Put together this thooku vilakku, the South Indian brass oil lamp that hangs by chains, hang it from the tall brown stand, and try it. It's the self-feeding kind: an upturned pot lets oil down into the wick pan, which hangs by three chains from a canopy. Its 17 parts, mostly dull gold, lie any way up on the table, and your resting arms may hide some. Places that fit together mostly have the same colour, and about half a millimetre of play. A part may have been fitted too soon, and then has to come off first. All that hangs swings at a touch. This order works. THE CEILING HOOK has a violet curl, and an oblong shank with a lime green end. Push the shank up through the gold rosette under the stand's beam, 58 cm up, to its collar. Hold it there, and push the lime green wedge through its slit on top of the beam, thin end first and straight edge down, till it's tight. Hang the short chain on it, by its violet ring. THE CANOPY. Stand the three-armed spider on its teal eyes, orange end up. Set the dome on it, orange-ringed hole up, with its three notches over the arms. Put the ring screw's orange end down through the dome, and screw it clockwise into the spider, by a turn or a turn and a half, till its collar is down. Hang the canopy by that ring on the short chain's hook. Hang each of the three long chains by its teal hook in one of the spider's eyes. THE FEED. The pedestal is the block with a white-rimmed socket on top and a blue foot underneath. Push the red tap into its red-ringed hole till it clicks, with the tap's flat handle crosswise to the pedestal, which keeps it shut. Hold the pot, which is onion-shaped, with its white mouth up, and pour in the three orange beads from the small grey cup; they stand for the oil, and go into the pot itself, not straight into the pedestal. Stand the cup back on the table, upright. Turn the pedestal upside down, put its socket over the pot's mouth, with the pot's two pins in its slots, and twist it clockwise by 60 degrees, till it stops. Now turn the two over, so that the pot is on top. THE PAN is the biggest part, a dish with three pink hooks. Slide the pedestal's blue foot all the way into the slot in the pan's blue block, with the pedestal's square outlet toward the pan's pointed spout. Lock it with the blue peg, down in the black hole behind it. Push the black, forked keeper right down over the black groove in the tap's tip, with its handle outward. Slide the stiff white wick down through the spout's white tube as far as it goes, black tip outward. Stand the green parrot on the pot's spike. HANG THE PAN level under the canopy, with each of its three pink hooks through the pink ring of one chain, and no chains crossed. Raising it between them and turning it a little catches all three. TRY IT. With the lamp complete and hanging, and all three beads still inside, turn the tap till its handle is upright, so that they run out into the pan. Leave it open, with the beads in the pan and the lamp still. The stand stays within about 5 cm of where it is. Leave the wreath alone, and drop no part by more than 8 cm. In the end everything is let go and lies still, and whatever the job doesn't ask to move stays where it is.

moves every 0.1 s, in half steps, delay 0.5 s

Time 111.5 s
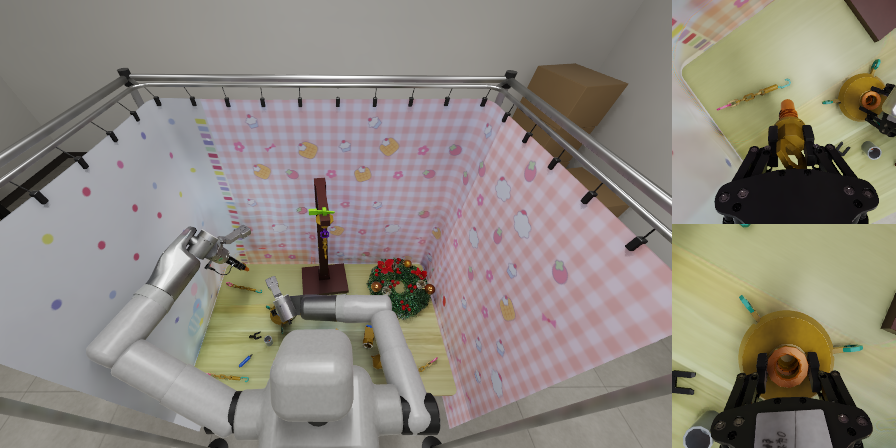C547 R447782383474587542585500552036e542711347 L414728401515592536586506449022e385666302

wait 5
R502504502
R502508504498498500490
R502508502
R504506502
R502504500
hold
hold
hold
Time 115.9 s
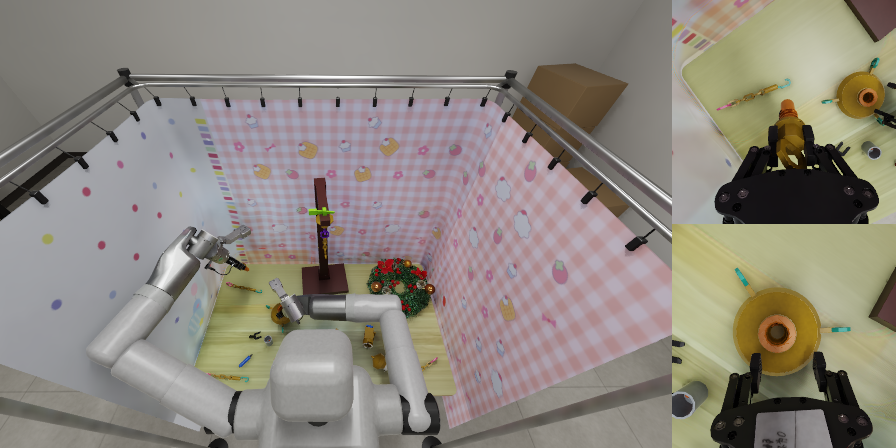C547 R456779379472588538578497563047e552711348 L414728401515592536586506449022e385666302

R565496487500470490500
R550494496500480492500
R550496492500480492500
R561496485500468490500e547452488
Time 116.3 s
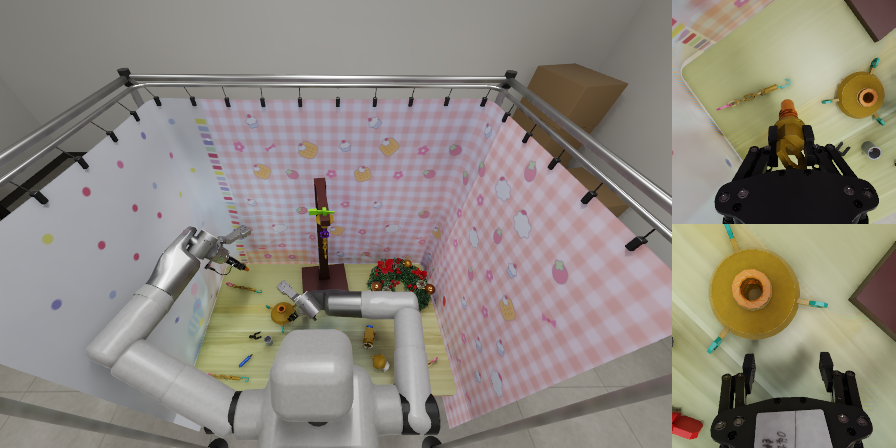C547 R467779378471590533565493575060e564707348 L414728401515592536586506449022e385666302

R548496494500480492500e530448491
R548492498504480490500
R557496484503470488500
R569498483503466486500e537438480
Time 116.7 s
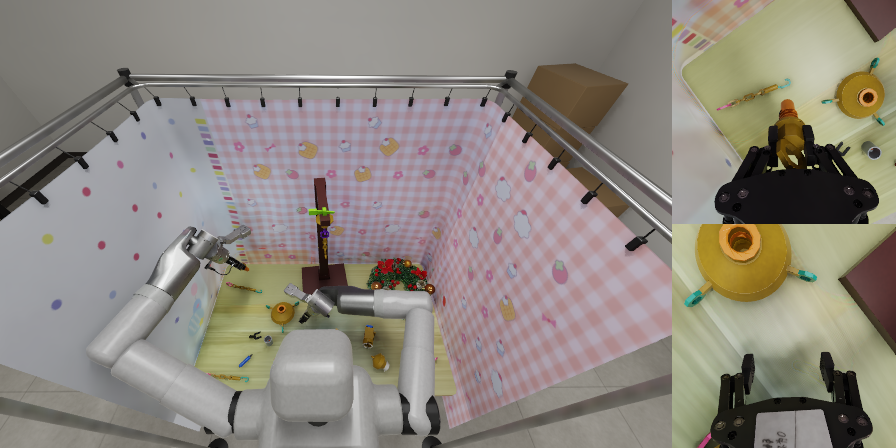C547 R477778376471591528551490586061e574703347 L414728401515592536586506449022e385666302

R567496483503466486500e527422479
R567494485505466484500
R563496485505466486500
R559496481505464486500
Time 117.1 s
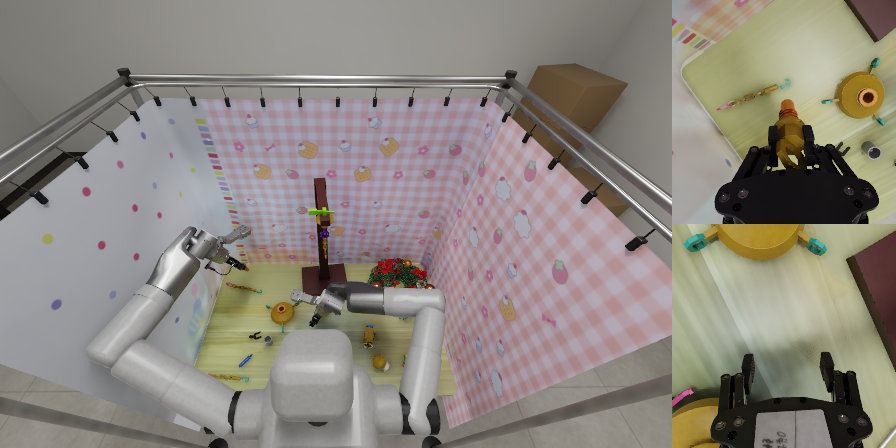C547 R487778373472593523532486594061e581695345 L414728401515592536586506449022e385666302

R559496481505466486500e511440474
R557496480503466486500e507444476
R557498482503466484500
R553498482505466486500
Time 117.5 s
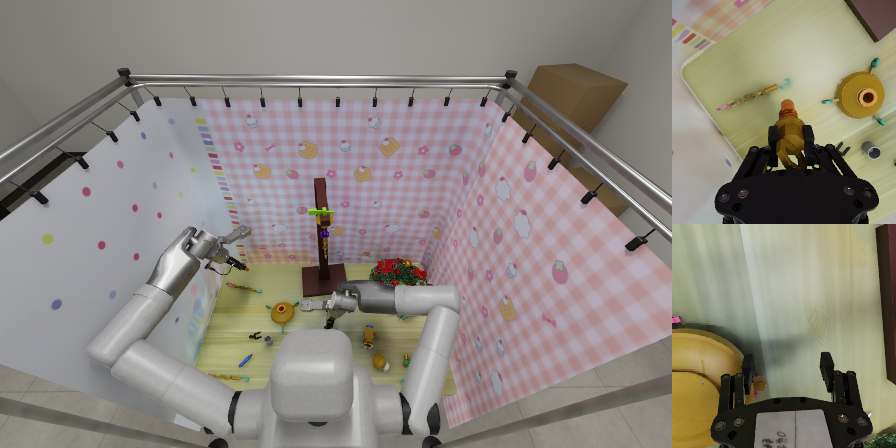C547 R500778369475595518505483598061e587683340 L414728401515592536586506449022e385666302

R551498480505466486500
R549500478503466486500
R547500480505464486500e521490481
R545500480505466486500e525500483
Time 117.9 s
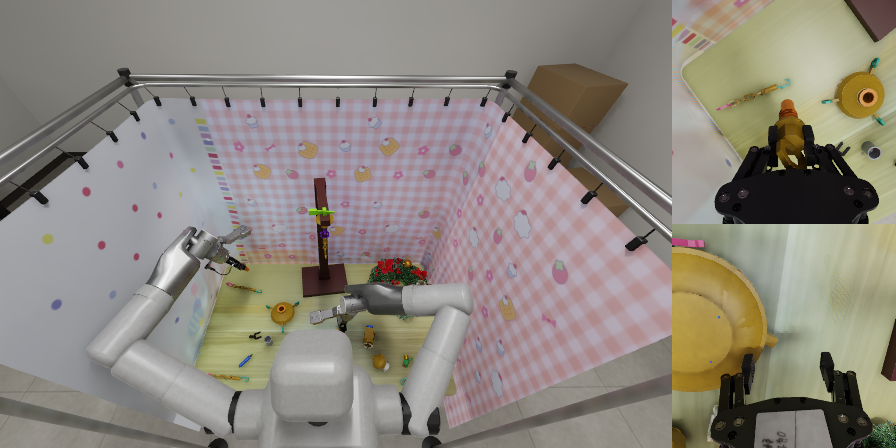C547 R511778364481597514478482596061e590673336 L414728401515592536586506449022e385666302

R537502478503466488500
R535504480503466488500
R537506482505466486500e519504487
R535506482505464486500e522514491
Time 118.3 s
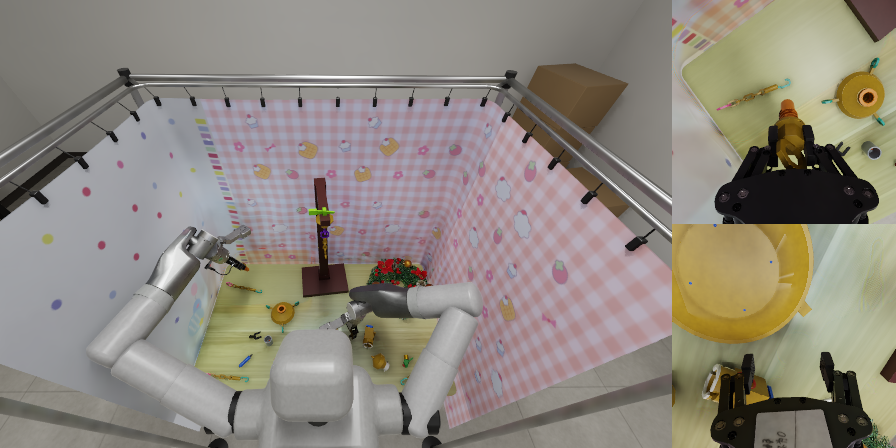C547 R522778360487598512451483586061e591667332 L414728401515592536586506449022e385666302

R525508479502466490500
R525512481503466488500
R527512483503466488500e512510495
R517506489502478492500e522524497
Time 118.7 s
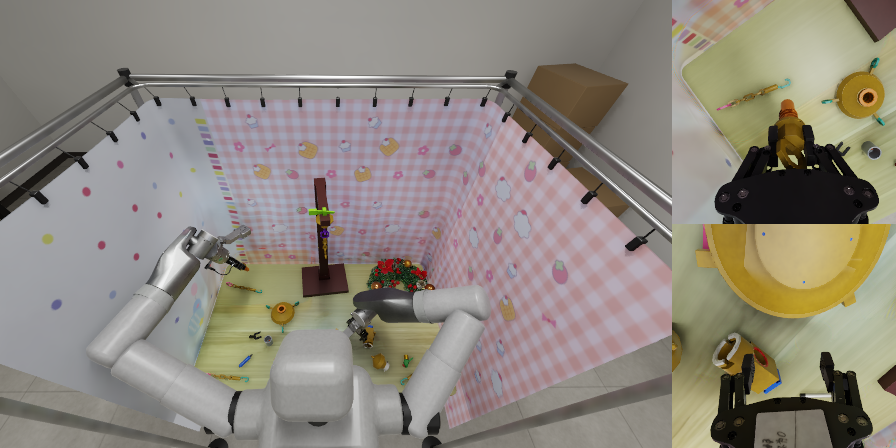C547 R530779356494599513430487570061e594665329 L414728401515592536586506449022e385666302

R509506488502484496500
R508508490502478494500
R515508489500478492500e516520497
R508504494502488496500e522530497
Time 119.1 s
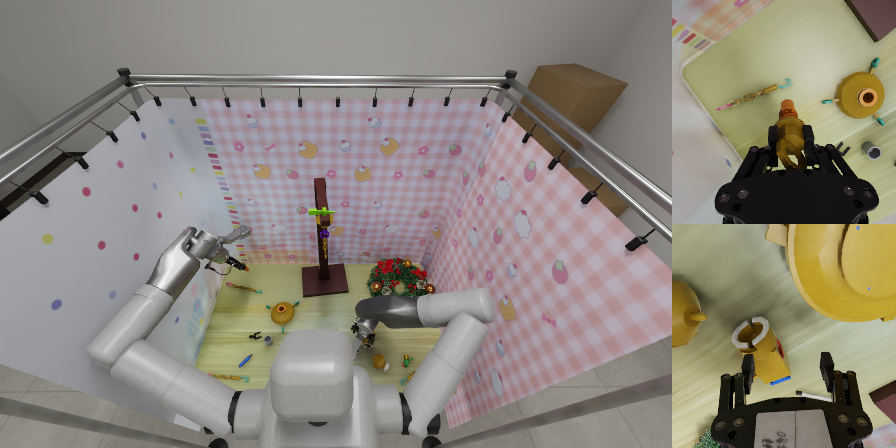C547 R536781353499599515413492549061e597666327 L414728401515592536586506449022e385666302

R500504492500492500500
R504504492500486496500
R508504492502484494500e518526495
R508504492502484494500e524536493
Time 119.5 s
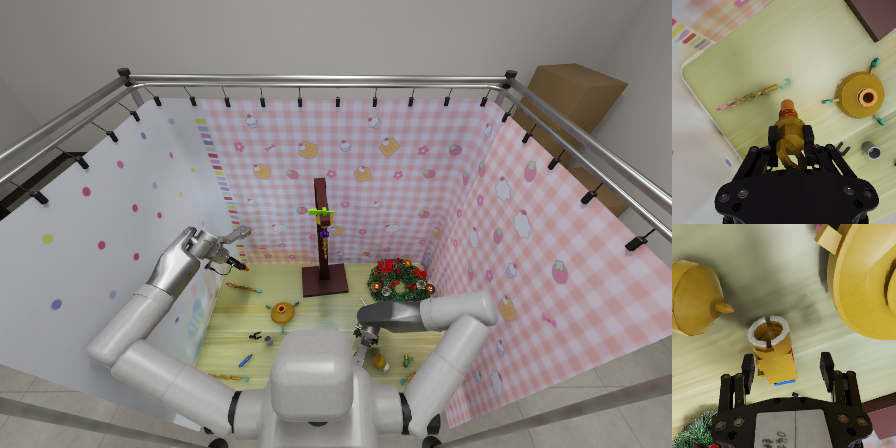C547 R539783351502599517406496534061e600669327 L414728401515592536586506449022e385666302

R502506490500488498500
R500504494500494500500
Re506508496
hold
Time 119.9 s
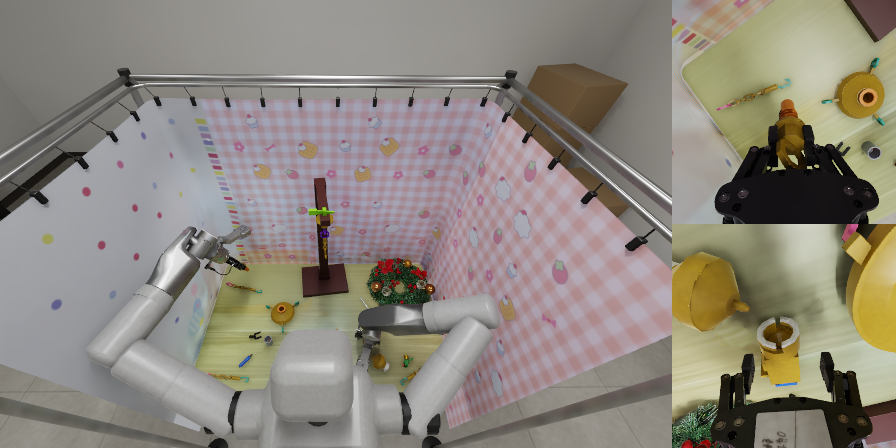C547 R541784350504598518403499525061e602672326 L414728401515592536586506449022e385666302

hold
hold
hold
hold
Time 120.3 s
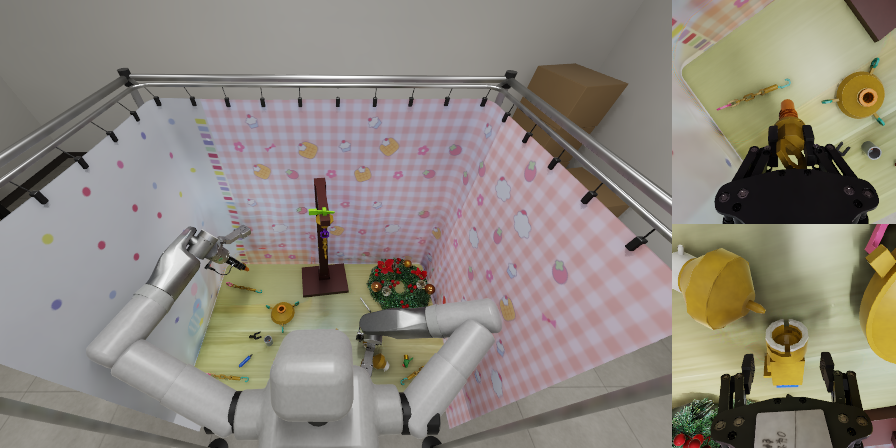C547 R542784349505598519402501518061e605676325 L414728401515592536586506449022e385666302

L504502500e500500502
L516512501498500500490e506498508
L534526500494500502490e513494521
L550540498490502504490e521490531
L562552493488504505490e526488539
L569564487486504505490e532490543
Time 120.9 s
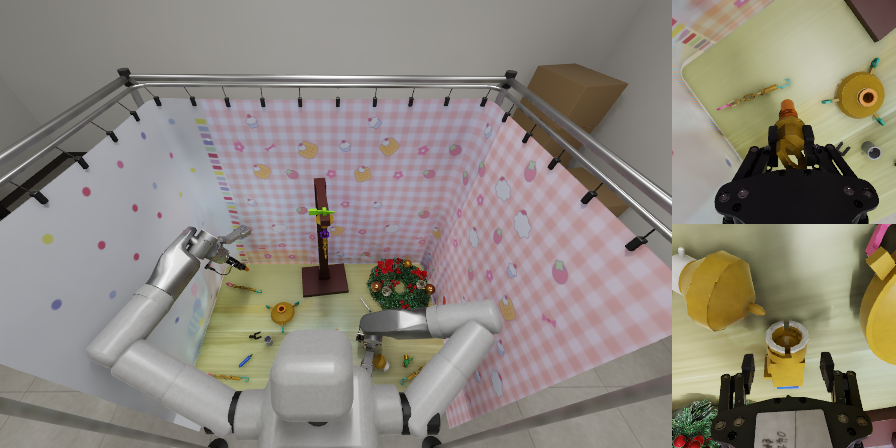C547 R542784349504598519402501518061e606677325 L414728401515592536586506449022e385666302

L571572477482502507490e536492548
L569578469480502509490e540494552
L570580461480504509490e542498550
L564580453480502509490e542500548
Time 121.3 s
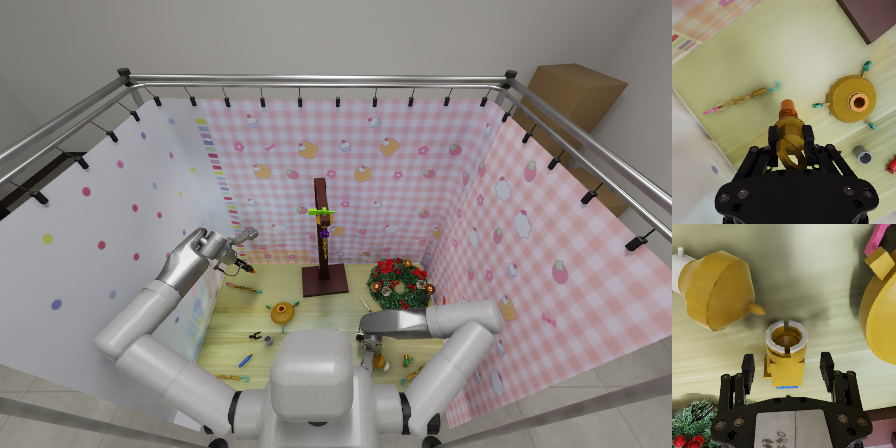C547 R542784349504598519402501518061e606677325 L422733401514594532586505449022e388664306

L556576448477502511490e542504546
L546568448479502511490e538506542
L538556452484502509490e533508533
L526542461486502507490e525506525
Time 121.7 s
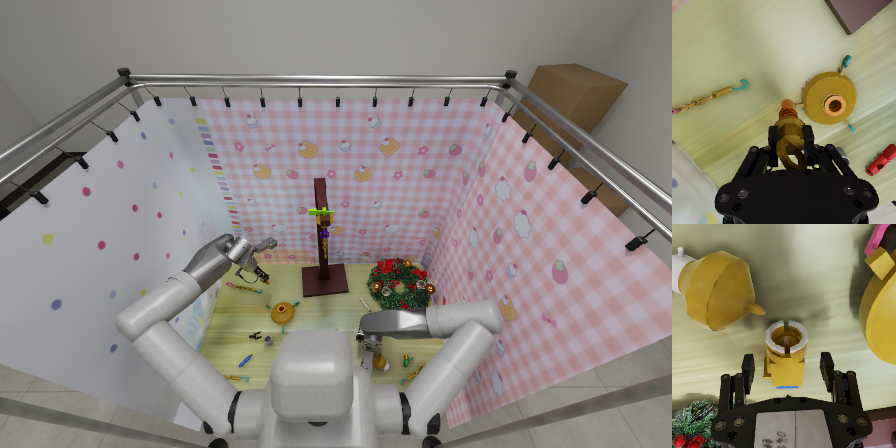C547 R542784349504598519402501518061e606677325 L436747396510597521586502448022e395663315

L515526477492502506490e517504517
L504512490e508502506
L502504496
hold
